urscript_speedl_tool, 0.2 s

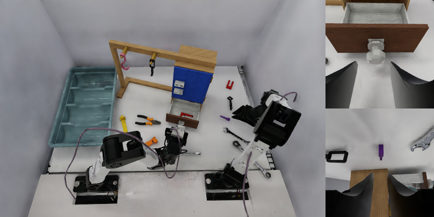R 407 878 505, -34 92 18, -47 0 -88, 24. L 91 873 414, 28 12 95, 96 -2 -28, 56. Camera 942, 1 85 53, 100 -1 0

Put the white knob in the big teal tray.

speedl(in_tool([0.000, 0.000, 0.000, 0.00, 0.00, 0.00]), a=5) # right
rq_move(188) # right
speedl(in_tool([0.000, 0.002, 0.001, 0.00, 0.00, 0.00]), a=5) # left
rq_move(101) # left
